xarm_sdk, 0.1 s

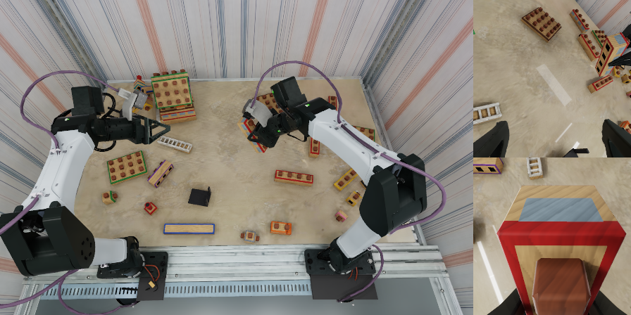R 344 -58 180, 25 58 -77, 88 -47 -6, 31. L 333 208 245, 42 -76 -50, -59 -65 49, 69. Camera -113 -6 845, 49 0 -87, -2 -100 -1
right.set_servo_cartesian([343.6, -57.9, 179.6, -175.5, -39.2, 59.2])
right.set_gripper_position(291)
left.set_servo_cartesian([333.2, 207.6, 244.7, 135.4, -45.8, -7.0])
left.set_gripper_position(647)

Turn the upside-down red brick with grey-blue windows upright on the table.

right.set_servo_cartesian([340.8, -89.3, 150.9, -179.7, -28.0, 62.0])
right.set_gripper_position(0)
left.set_servo_cartesian([319.0, 239.1, 241.1, 138.6, -39.9, -4.5])
left.set_gripper_position(655)
